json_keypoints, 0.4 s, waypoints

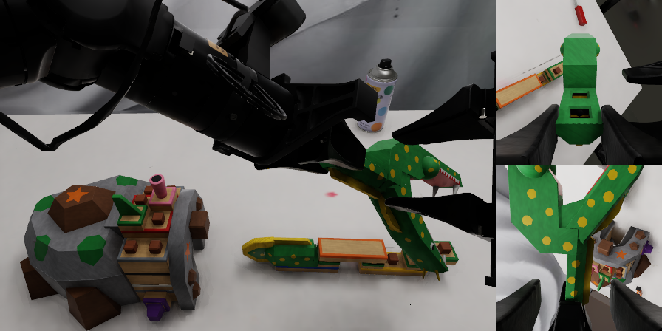R 228 -141 273, 54 59 -60, -82 22 -53, 52. L 253 -82 271, 17 -75 -64, -52 -62 59, 32. Camera 27 -15 471, 73 4 -68, 0 -100 -5
{"right": {"points": [163.6, -212.4, 344.9, 258.2, -149.0, 292.7, 198.8, -133.3, 254.3]}, "left": {"points": [231.9, 8.3, 347.0, 239.4, -98.0, 286.0, 266.1, -66.0, 255.5]}}

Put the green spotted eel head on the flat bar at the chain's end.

{"right": {"points": [158.3, -209.1, 346.9, 248.7, -137.7, 297.0, 195.2, -143.0, 246.7]}, "left": {"points": [241.5, 9.0, 344.1, 252.0, -94.8, 281.6, 259.8, -68.9, 252.5]}}
